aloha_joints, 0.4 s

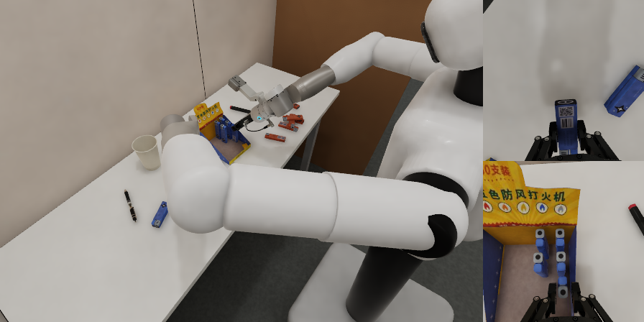R joints 85 21 -101 -82 122 6 -60, 586 -54 83, 67 0 -74, 0 -100 0, 19. L joints -108 38 127 -74 80 -60 6, 501 270 72, 8 -5 -100, 56 83 0, 25. Camera 64 535 750, 44 -51 -74, -77 -64 -1
[-1.892, 0.661, 2.211, -1.288, 1.389, -1.042, 0.104, 0.34, 1.477, 0.362, -1.771, -1.438, 2.135, 0.106, -1.046, 0.26]

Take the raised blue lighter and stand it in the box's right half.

[-1.986, 0.777, 2.211, -1.553, 1.176, -0.866, -0.160, 0.00, 1.553, 0.438, -1.724, -1.532, 2.204, 0.199, -1.032, 0.42]
